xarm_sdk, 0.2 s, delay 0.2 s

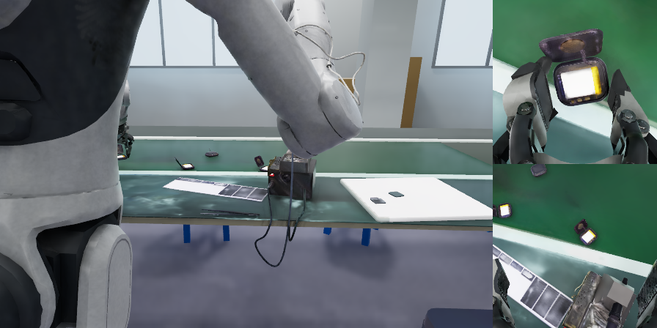R 453 -350 306, 77 22 -60, 26 -97 -3, 121. L 543 159 48, 42 19 -89, 42 -91 0, 48. Camera -515 -322 348, 95 4 -29, 4 -100 0
right.set_servo_cartesian([453.4, -349.8, 305.6, -177.5, -53.0, 12.9])
right.set_gripper_position(850)
left.set_servo_cartesian([543.0, 159.0, 48.1, 179.9, -27.5, 24.7])
left.set_gripper_position(341)

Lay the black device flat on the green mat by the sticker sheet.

left.set_servo_cartesian([530.3, 159.0, 67.1, 179.9, -28.0, 24.6])
left.set_gripper_position(33)
